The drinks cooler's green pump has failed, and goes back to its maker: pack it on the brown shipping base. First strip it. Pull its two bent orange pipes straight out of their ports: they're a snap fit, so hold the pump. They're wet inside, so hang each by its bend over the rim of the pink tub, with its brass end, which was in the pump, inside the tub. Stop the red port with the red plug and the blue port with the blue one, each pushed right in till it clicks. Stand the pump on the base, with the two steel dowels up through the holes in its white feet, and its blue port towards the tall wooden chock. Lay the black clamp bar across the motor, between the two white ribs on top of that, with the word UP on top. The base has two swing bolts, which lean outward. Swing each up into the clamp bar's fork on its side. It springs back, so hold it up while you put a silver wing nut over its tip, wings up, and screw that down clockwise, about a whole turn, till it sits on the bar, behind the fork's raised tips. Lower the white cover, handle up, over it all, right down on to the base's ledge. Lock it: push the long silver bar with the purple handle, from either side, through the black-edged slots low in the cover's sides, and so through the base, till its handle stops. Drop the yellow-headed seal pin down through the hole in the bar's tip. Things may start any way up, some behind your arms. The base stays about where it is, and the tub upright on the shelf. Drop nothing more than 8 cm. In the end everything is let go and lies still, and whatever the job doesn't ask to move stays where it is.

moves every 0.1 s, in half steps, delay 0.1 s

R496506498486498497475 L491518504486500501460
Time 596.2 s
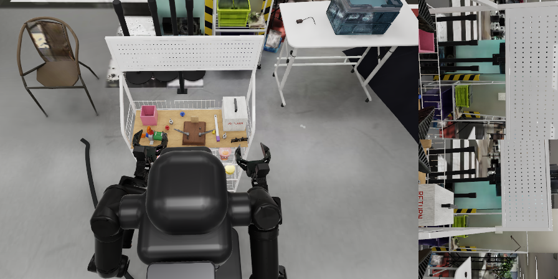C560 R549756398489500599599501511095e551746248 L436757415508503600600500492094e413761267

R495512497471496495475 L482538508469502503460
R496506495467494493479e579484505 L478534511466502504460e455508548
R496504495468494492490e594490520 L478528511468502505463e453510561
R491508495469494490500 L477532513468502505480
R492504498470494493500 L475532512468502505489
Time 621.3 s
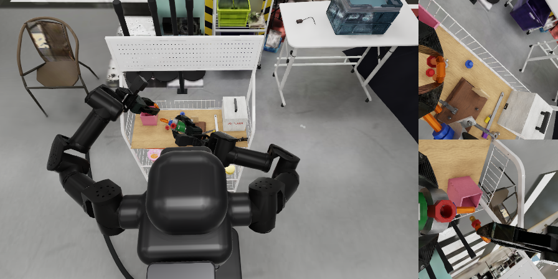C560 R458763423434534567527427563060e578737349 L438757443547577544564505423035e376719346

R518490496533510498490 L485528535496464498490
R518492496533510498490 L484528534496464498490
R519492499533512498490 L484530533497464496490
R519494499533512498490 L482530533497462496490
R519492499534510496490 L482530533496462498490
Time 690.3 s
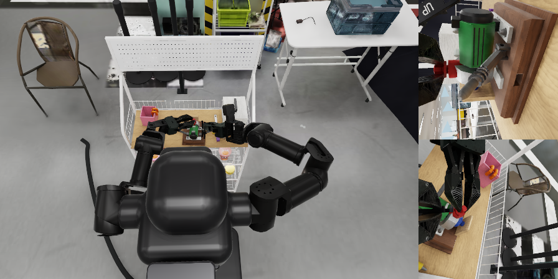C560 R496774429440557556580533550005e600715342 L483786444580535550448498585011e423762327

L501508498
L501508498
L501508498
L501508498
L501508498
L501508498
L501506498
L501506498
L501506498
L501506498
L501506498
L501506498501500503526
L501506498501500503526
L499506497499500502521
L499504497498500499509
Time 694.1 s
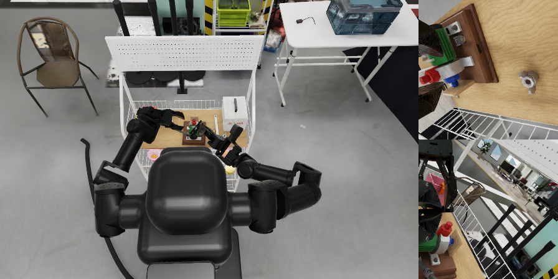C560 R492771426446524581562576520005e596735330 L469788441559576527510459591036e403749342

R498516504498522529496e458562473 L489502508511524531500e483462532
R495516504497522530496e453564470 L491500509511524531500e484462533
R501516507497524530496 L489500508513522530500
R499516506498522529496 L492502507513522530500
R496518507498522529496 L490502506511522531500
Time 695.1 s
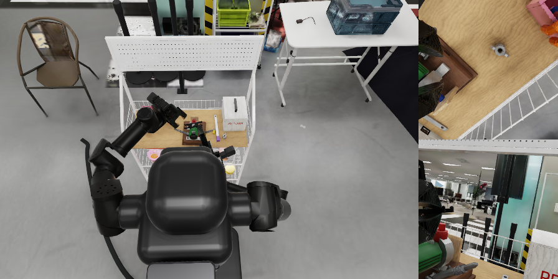C560 R490777429475503597516599502005e568760319 L465791444523593528566464566036e402735355

R501534507499518522496 L489504508511522529500
R502550505499514515496e442520473 L487504511511522529500
R504538502496508507496e467510482 L482510513511522531500
R503516499 L476512514511522531500e502470517
L470518518510522528500e499472515
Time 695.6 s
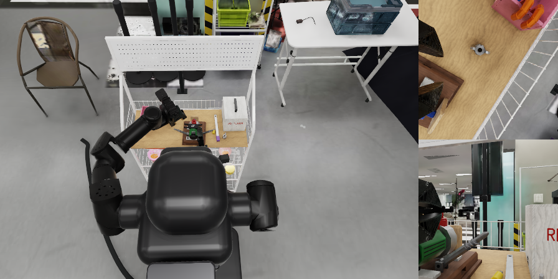C560 R490784431487501599501600499005e555765314 L461794446503594535585479548036e404730358

L460520524511520526500
L466518516507512520500
L474514511504508514500
L479510514503508511500
Re505496512 L479508514504506509500
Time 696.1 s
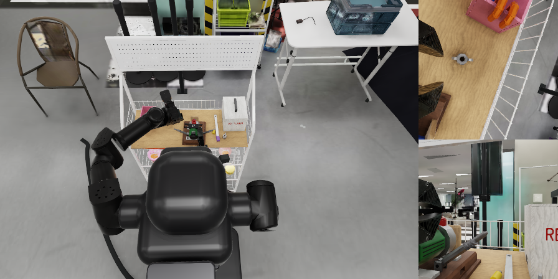C560 R490784431487501599501600499005e555765314 L454799450492591541593493535036e404727360

Re507496513 L485506510503506506500
R496492503 L487506507503506506500
R497494501 L485504507502504508500
L486504508501504507500
L488502509503504506500
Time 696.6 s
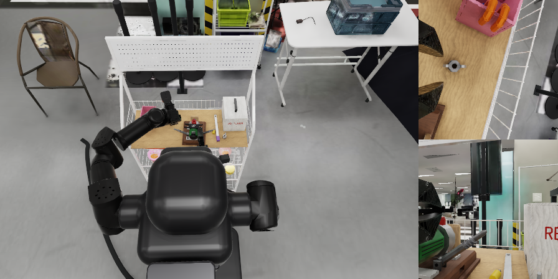C560 R490785431487501599501600499005e556765315 L450801451488589544595498530036e404726361

L492500507
L496500503
L496498503
L496498503
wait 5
L496514507
L493528512500502500500
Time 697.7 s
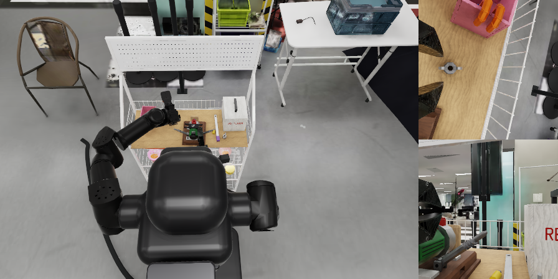C560 R490784431487501599501600499005e556765315 L449802453487588545596500529036e405726361

L494532511
L495526509
L498520508
L498516508
L497514505
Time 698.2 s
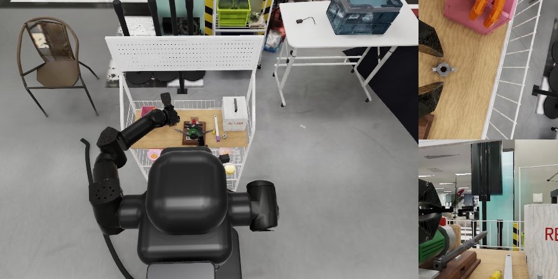C560 R490784431487501599501600499005e556765315 L448809456487588545596500528036e408726362

L499512506
L499512506
L499512506
L500508504
L502504501
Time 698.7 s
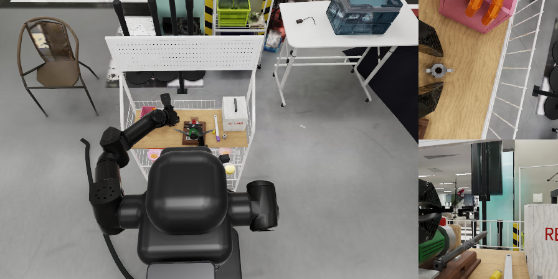C560 R490784431487501599501600499005e556765315 L447812457487588545596500528036e410727362

hold
hold
hold
L502500501500502500464
L502500501500502500464
L500498500500500500474
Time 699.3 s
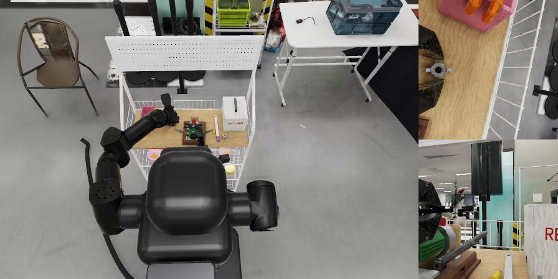C560 R490784431487501599501600499005e556765315 L447812457487588545596500528023e410727363

L502498501500500500481
L500498500500500500481
L500498500500500500481
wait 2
L500470500
L501442498
L523418483
L542414461
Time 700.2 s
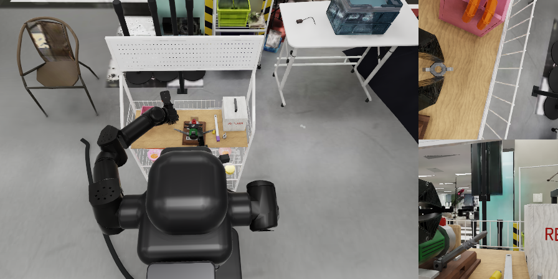C560 R490784431487501599501600499005e556765315 L447805456486588545596501528020e408725363

L559416450501506498490
L560420444501506498490
L560422440
L560424440
L556444444499504497490
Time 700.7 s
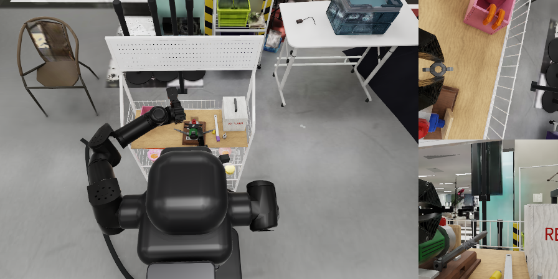C560 R490784431487501599501600499005e556765315 L460783443487588545596501526020e402723361

L551462448
L545472452e493464512
L528480470502504501490
L517494477
L520510472
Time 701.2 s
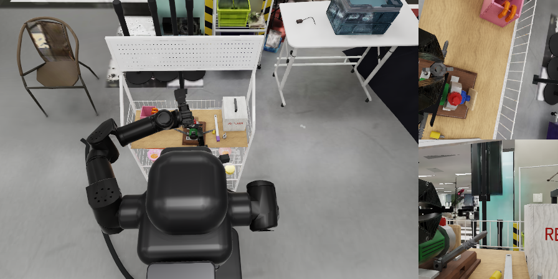C560 R490784431487501599501600499005e556765315 L470775432489588546597500524020e402719363

L522510473
L517508477
L514506483
L513506484e500474509
L511504488e499470511
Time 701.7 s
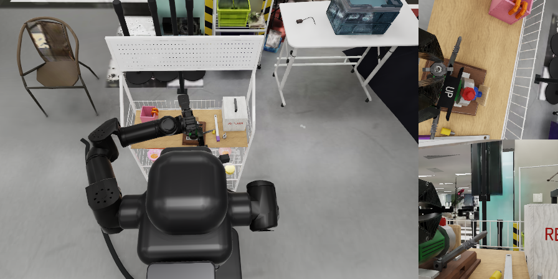C560 R490784431487501599501600499005e556765315 L474777426488588546597500524020e402717364

L508502490
L509504487
L512504486e501476507
L508504490e501476507
hold
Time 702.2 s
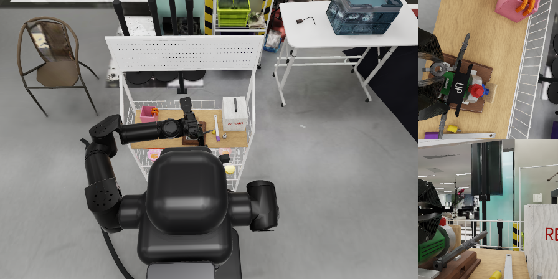C560 R490784431487501599501600499005e556765315 L476778424488588546597500524020e403712366

hold
hold
R500512500504498502496
R498522499505496503496
R503528499501496503496
R501522498
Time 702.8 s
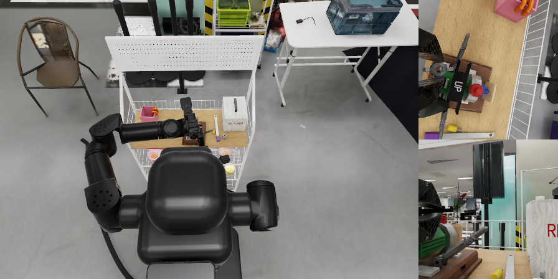C560 R490786431485498599499600502005e556765315 L476778423488588546597500524020e403711366

R503518499
R501518498
R501518498
R501518498
R500520500
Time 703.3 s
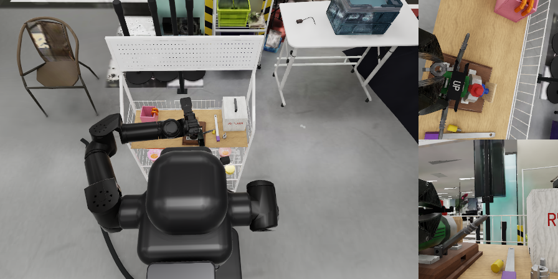C560 R490790431484498599499600502005e555765314 L476778423488588546597500524020e403711366

R500512500
R501506498
hold
hold
R500502500500500500514
R500502500500500500509
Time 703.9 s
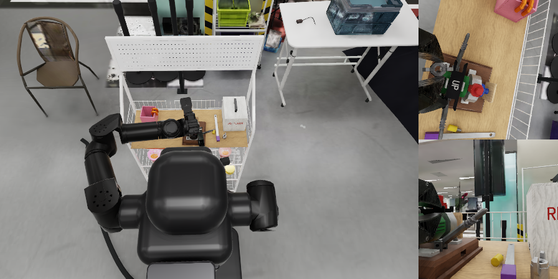C560 R490792431484498599499600502005e555765314 L476778423488588546597500524020e403711366

R500502500500500500506
hold
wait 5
R505500471501500498500
R511502442500500496500
R506508451
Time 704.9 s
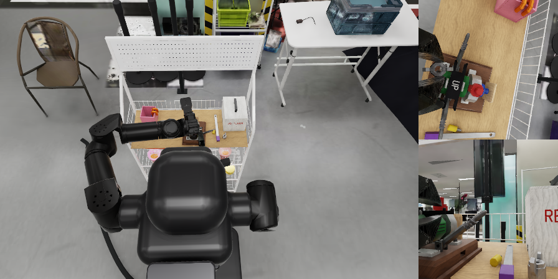C560 R491792427485497599500600503013e556765313 L476778423488588546597500524020e403711366

R507506479503494486500
R515502494509492471500
R521508503510492465500
R515506506509490466500
R519506508508492464500
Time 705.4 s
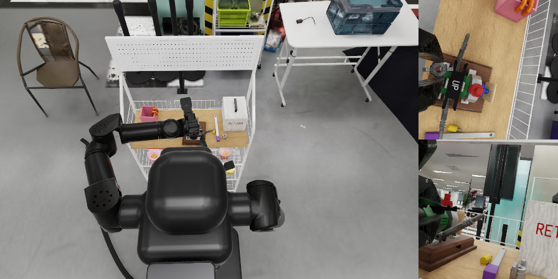C560 R494793423478496598520598508013e563764312 L476778423488588546597500524020e403711366

R519504508510492465500
R515506506509490466500
R519506508509492466500
R517506507510492465500e526486510
R517506507510492465500e527486508
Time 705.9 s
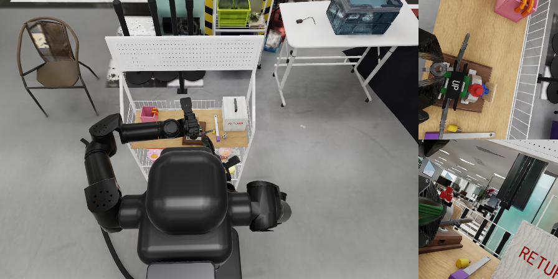C560 R498795424469496595548586519013e570760317 L476778423488588546597500524020e403711366

R523508508508492465500
R521506507508492465500
R519504508510490465500
R517506507509490466500
R520506509509492466500
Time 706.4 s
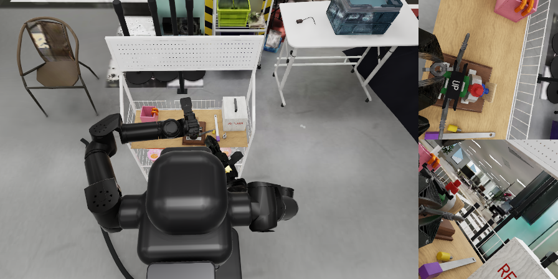C560 R503796425461499592570565530013e578755320 L476778423488588546597500524020e403711366

R519506508510492465500
R520506509510492465500
R522506510509492466500
R521506512509492466500e525480504
R523506512510492465500e525480504
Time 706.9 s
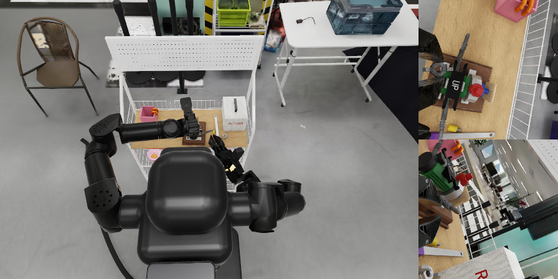C560 R507798427454505589583537541013e584750324 L476778423488588546597500524020e403711366

R527504517508494468500
R521504516507494474500
R514500512507494479500
R514504508505496482500
R515502510504496484500
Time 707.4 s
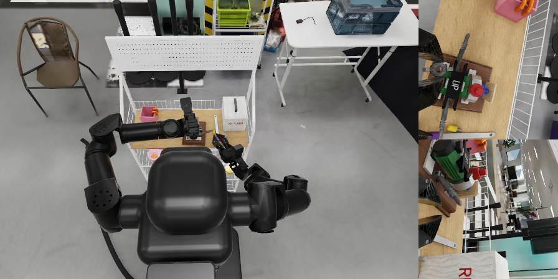C560 R512800430451511586587513548013e589745326 L476778423488588546597500524020e403711366

R511502508504496484500
R515502510505496482500
R510500508504496489500
R504498505
hold
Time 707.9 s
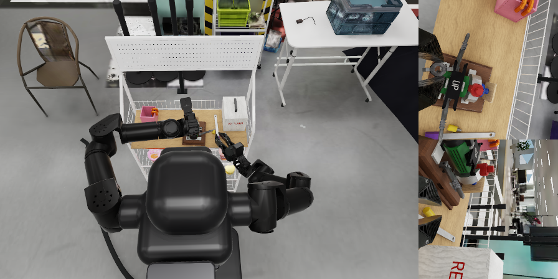C560 R514801432449514585586501551013e591742328 L476778423488588546597500524020e403711366

hold
hold
hold
R481502515500500500487 L518502512500492500490
R460504531500502500487 L537502525502482501490
R448502533502502501493 L543502530504476502490
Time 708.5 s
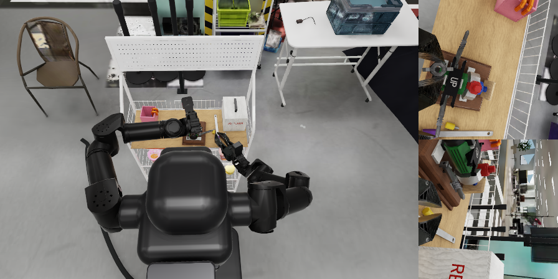C560 R512802433449514585586500551004e589743329 L479778425487588546596500528020e407711367

R453498531 L537504532504474502490e581480519
R459494521 L534504530503476504490e578472515
R465488510 L527496533504480505490
R471490503 L519500524501484503490
R472490501 L505502512500492500490
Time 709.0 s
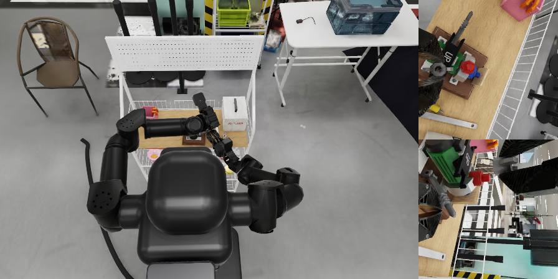C560 R501801438450514586586500550000e582746333 L490778432477587544589501545020e426708371

R475494500 L498502504e509470505
R478494499 L497502501e506462506
R482496499 L496494507
R488496500
R488496500
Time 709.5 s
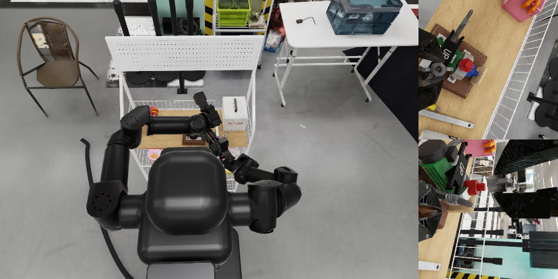C560 R496800438450513586586500550000e580747335 L490778433476587544588501548020e429704372

R485498499 Le508474502
R482498499 Le510468503
R487500500 L496494503
R493500501
hold
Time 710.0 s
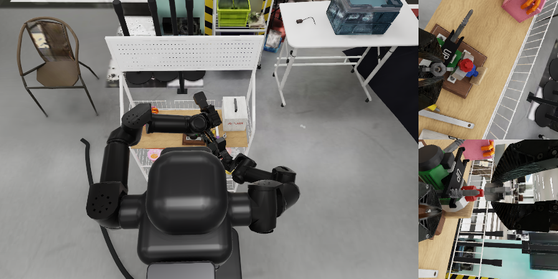C560 R493799438450513586586500550000e579748335 L490778433476587544588501548020e430700372

hold
hold
L499514502496500498490
L500526500491500495490
L498534499493498496490
L497530501
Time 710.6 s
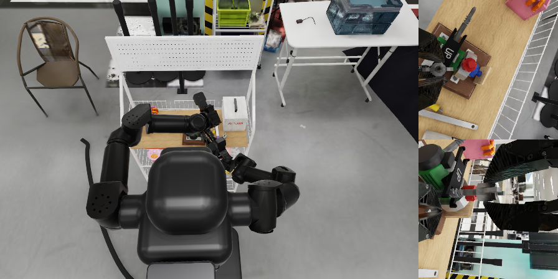C560 R493800438450513586586500550000e579748335 L490782433477588541588501547020e430701372

L500528500
L501518498e506496501
L501512498e506492501
L502508501
L502510501
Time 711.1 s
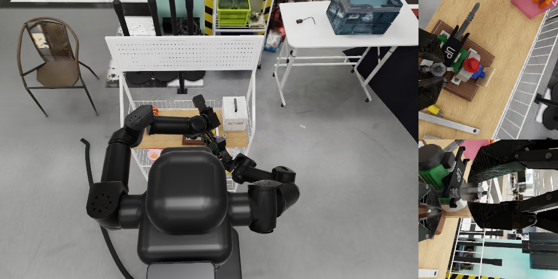C560 R493800438450513586586500550000e579748335 L490786433477589540588500548020e431702372

L501512498
L501510498500518500490
L501506498500534500490
L498506499498538499490
L498506499500538500490
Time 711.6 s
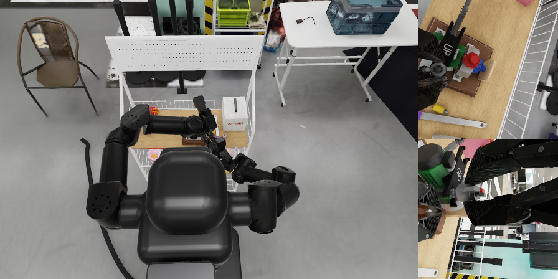C560 R493800439450513586587500550000e579748335 L490787433484589543594500534020e427701372

L498506499500540500490
L498506499500540500490
L498506499500538500490e463504496
L498506499499538502490e466508495
L501506498498536499490
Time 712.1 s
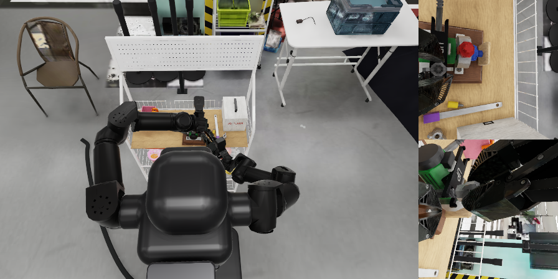C560 R493800439450513586587500550000e579748335 L491788433500589547600501498020e418697372

L500506500498538499490
L498506499499538502490
L496506500499536502490
L496506500500538500490e483498498
L496506500500538500490e484502496
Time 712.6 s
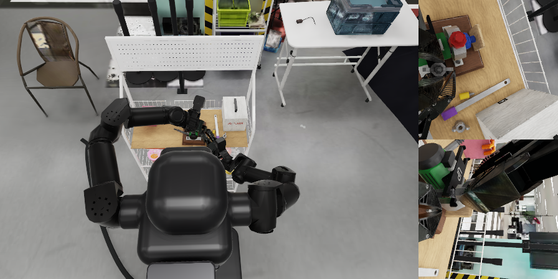C560 R493800439450513586587500550000e579748335 L491788433517589543593500463020e413693371

L496506498500536500490
L496506498499536502490
L496506498499536502490
L496506500499538502490
L496506500499538502490
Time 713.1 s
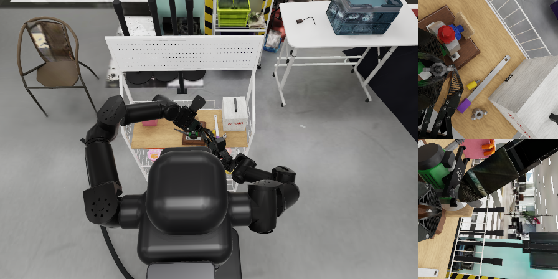C560 R493800439450513586587500550000e579748335 L491788433531589535574500433020e411691371

L496504500499536502490e500502500
L498504499501536503490e498506499
L501506498500536500490
L498506499500536500490
L498506499500538500490
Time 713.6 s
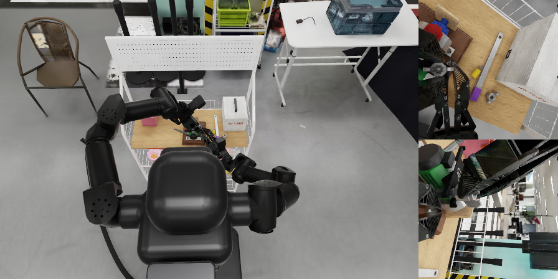C560 R493800439450513586586500550000e579748335 L491788432541589522546500411020e412690371

L498506499500538500490
L498506499499538502490
L498504499499538502490
L497504501502536501490e508522502
L498506499500536500490e508528502
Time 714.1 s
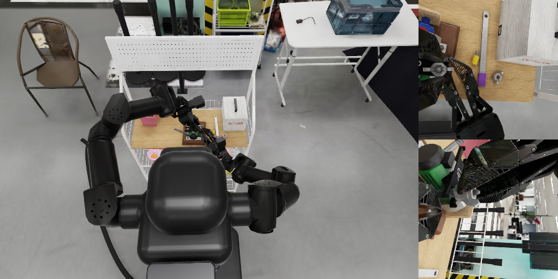C560 R493800438450513586586500550000e579748335 L491788432545589506512501401020e415689371

L501506498498536499490
L499506502500536500490
L499506502500536500490
L500506500500536500490
L499504502500536500490
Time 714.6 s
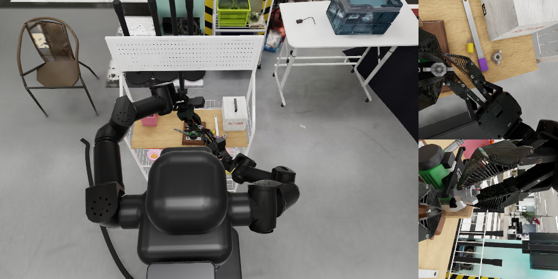C560 R493800438450513586586500550000e579748335 L491788432545589490477501403020e420696372

L499504502500538500490e549558497
L499506502500538500490e571570491
L503506504499516497490
L502506505
L501504503
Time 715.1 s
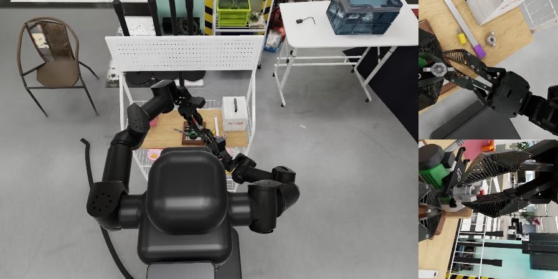C560 R493800438450513586586500550000e579748335 L491788432540589478451500413020e432706371

L499504502
L499504502
L501504503
L501504503
L501504503
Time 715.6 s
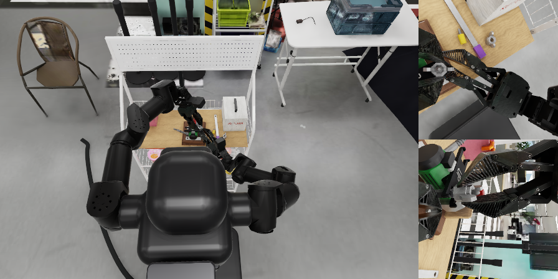C560 R493800438450513586586500550000e579748335 L491788432541589478451500413020e431706371

L499504502
L499504502
L501504503
L501504503
L499504502
